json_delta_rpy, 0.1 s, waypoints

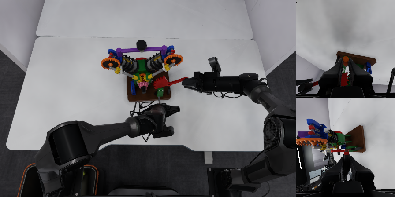R 356 -157 158, 26 81 -52, -4 -53 -85, 18. L 276 -56 83, 51 -15 -84, -10 97 -23, 15. Camera -1 3 849, 39 -1 -92, 1 -100 2

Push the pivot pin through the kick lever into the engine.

{"right": {"position": {"x": 2.2, "y": 0.8, "z": -4.3}, "rotation": {"roll": 0.2, "pitch": -4.0, "yaw": 1.7}, "grip": 0.00}, "left": {"position": {"x": 9.6, "y": -8.2, "z": 9.2}, "rotation": {"roll": -1.4, "pitch": -0.3, "yaw": -0.3}, "grip": 0.00}}
